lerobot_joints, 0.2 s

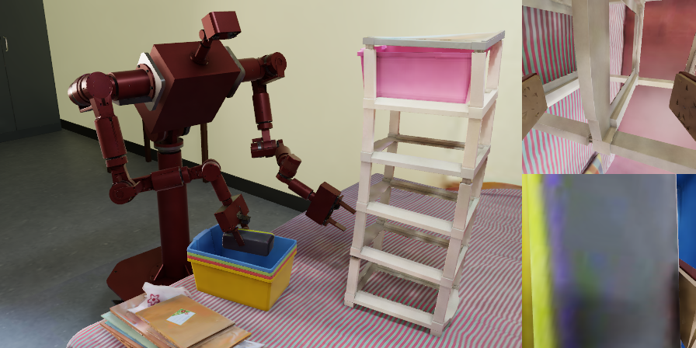R joints -33 91 35 -90 5 78 32, 332 -25 199, 33 24 -91, 43 -90 -8, 54. L joints 29 98 -51 -68 -124 -59 14, 552 273 256, 88 28 -39, 37 12 92, 74. Camera 1510 -999 1000, -70 63 -34, 67 75 0
{"right_j1.pos": -33.2, "right_j2.pos": 91.1, "right_j3.pos": 35.4, "right_j4.pos": -89.7, "right_j5.pos": 4.7, "right_j6.pos": 77.8, "right_j7.pos": 31.6, "right_grip.pos": 73, "left_j1.pos": 28.6, "left_j2.pos": 97.8, "left_j3.pos": -51.1, "left_j4.pos": -67.6, "left_j5.pos": -123.8, "left_j6.pos": -58.7, "left_j7.pos": 13.6, "left_grip.pos": 100}

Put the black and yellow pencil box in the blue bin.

{"right_j1.pos": -33.9, "right_j2.pos": 91.6, "right_j3.pos": 35.2, "right_j4.pos": -87.1, "right_j5.pos": 3.9, "right_j6.pos": 75.1, "right_j7.pos": 31.6, "right_grip.pos": 40, "left_j1.pos": 28.6, "left_j2.pos": 97.8, "left_j3.pos": -51.1, "left_j4.pos": -67.6, "left_j5.pos": -123.8, "left_j6.pos": -58.7, "left_j7.pos": 13.6, "left_grip.pos": 100}
